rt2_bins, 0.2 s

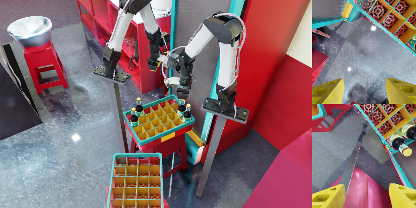R 60 -86 -41, -5 0 -100, 97 23 -5, 48. L 286 174 -96, 7 -3 -100, -100 0 -7, 46. Camera -816 -333 817, 63 29 -72, 42 -91 0

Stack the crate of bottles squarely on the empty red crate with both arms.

0 121 140 109 125 129 143 126 125 123 113 130 129 114 133
